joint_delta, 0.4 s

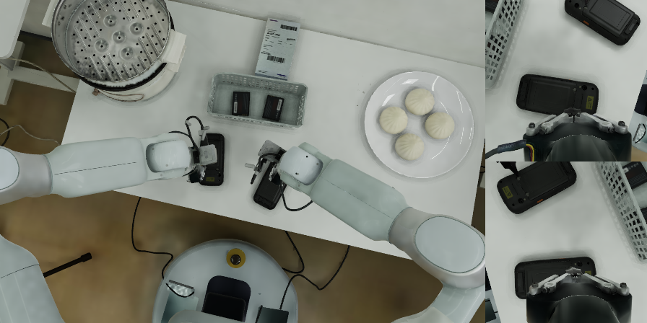R joints 30 67 -101 87 83 -40 -7, 464 -58 38, 6 16 -98, 94 -35 0, 0. L joints -29 -50 100 -98 -73 40 7, 424 138 40, 6 -17 -98, -94 -35 0, 0. Camera 317 -4 1233, 12 3 -99, 22 -98 -1

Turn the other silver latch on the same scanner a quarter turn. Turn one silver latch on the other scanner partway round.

R519527452497538539508500 L476470552509464462487500
